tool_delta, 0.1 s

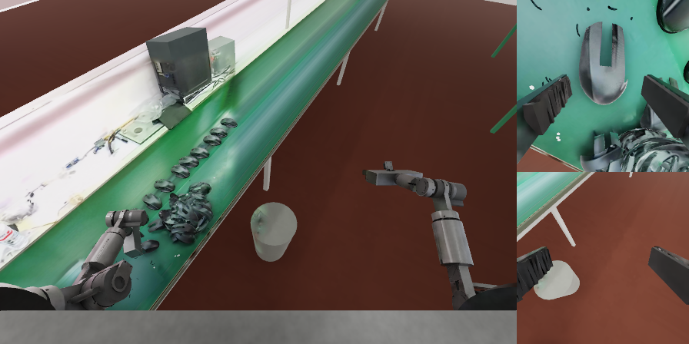R 507 816 636, -1 69 73, 100 0 1, 96. L -520 1089 430, -4 99 10, -36 -10 93, 67. Base. Camera 1153, 1 79 61, 100 -1 0

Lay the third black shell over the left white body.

R500500500500500500499 L501498511500500500501 B500500500
